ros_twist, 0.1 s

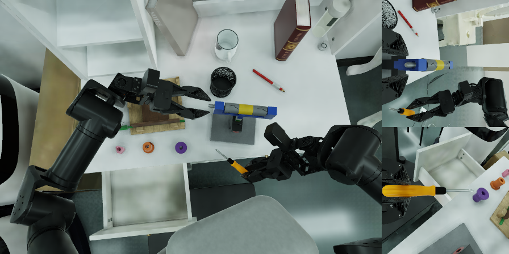R 218 -139 96, -9 61 -79, 73 -50 -46, 20. L 418 -29 230, -19 -92 -34, -98 20 0, 32. Camera 201 41 1003, 20 -2 -98, -10 -99 0

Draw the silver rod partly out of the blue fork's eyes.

right_twist: {linear: {x: -0.001, y: 0.042, z: -0.036}, angular: {x: -0.09, y: -0.08, z: -0.08}}
right_gripper: {position: 0.000}
left_twist: {linear: {x: 0.000, y: 0.000, z: 0.000}, angular: {x: 0.00, y: 0.00, z: 0.00}}
left_gripper: {position: 0.032}
